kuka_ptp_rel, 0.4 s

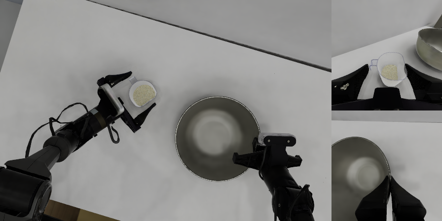R joints 20 111 -64 17 19 -7, 419 -137 84, 46 25 -85, 25 -96 -15, 3. L joints 2 127 -47 41 -56 -14, 451 194 53, 75 -53 -40, -57 -82 2, 100. Camera 388 99 953, 4 1 -100, 32 -95 0

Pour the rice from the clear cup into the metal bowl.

R: PTP_REL {A1 11.43, A2 -0.75, A3 -7.42, A4 -34.90, A5 14.12, A6 33.73}
R: GRIP(0.0)
L: GRIP(94.4)
